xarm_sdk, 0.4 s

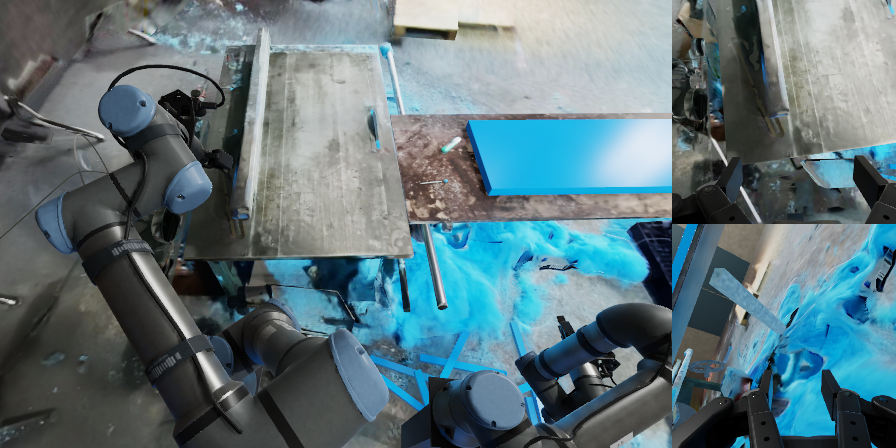R 337 -702 517, 94 -3 -33, -31 -43 -85, 43. L 375 360 1088, 46 -2 -89, 1 -100 2, 88. Camera -179 24 1732, 56 4 -83, 10 -99 2
right.set_servo_cartesian([337.1, -702.3, 517.1, -111.3, -24.7, -82.9])
right.set_gripper_position(414)
left.set_servo_cartesian([375.2, 359.5, 1088.3, 178.5, -27.5, 1.1])
left.set_gripper_position(849)

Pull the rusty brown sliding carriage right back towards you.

right.set_servo_cartesian([440.0, -693.2, 608.3, -95.9, -10.6, -105.6])
right.set_gripper_position(411)
left.set_gripper_position(850)
